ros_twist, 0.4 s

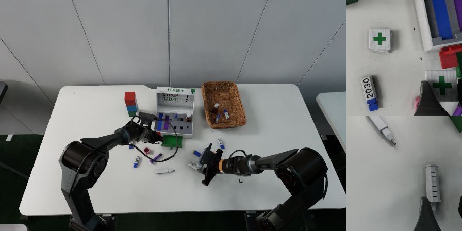R 235 -100 56, 29 50 -81, 86 -51 0, 36. L 370 133 85, 37 -15 -92, -30 -95 4, 32. Camera -89 43 963, 55 -2 -84, -2 -100 1

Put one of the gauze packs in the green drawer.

right_twist: {linear: {x: 0.000, y: 0.000, z: 0.000}, angular: {x: 0.00, y: 0.00, z: 0.00}}
right_gripper: {position: 0.036}
left_twist: {linear: {x: -0.020, y: -0.111, z: 0.004}, angular: {x: 0.07, y: -0.17, z: 0.29}}
left_gripper: {position: 0.022}
